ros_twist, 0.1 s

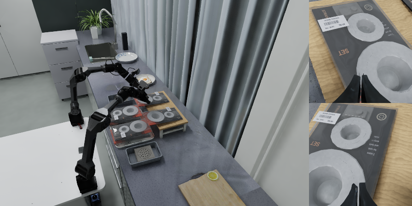R 478 30 180, 69 35 -63, 34 -93 -14, 0. L 481 171 176, 60 -48 -64, -43 -87 25, 0. Camera 84 -1063 977, 31 75 -59, 92 -38 0

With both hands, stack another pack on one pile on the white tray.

right_twist: {linear: {x: 0.005, y: -0.003, z: 0.000}, angular: {x: 0.00, y: 0.00, z: 0.00}}
right_gripper: {position: 0.000}
left_twist: {linear: {x: 0.000, y: 0.000, z: 0.000}, angular: {x: 0.00, y: 0.00, z: 0.00}}
left_gripper: {position: 0.000}
